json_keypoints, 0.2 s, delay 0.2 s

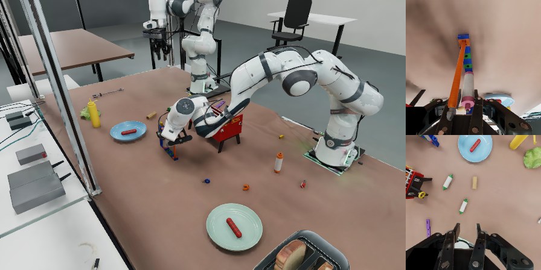R 334 -459 341, -1 0 -100, 42 -91 0, 36. L 589 -46 89, -9 -63 -77, 99 -15 1, 28. Camera 1126 908 806, -53 -65 -55, -78 63 0
{"right": {"points": [335.1, -459.3, 461.5, 322.5, -433.6, 341.6, 346.4, -484.7, 341.4]}, "left": {"points": [599.6, 30.4, 181.6, 612.7, -49.3, 89.8, 565.8, -42.1, 89.1]}}

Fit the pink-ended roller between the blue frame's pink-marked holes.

{"right": {"points": [334.9, -459.1, 461.7, 322.4, -433.6, 341.8, 346.1, -484.3, 341.6]}, "left": {"points": [598.6, 18.7, 188.5, 599.0, -52.5, 91.3, 578.5, -49.3, 91.1]}}
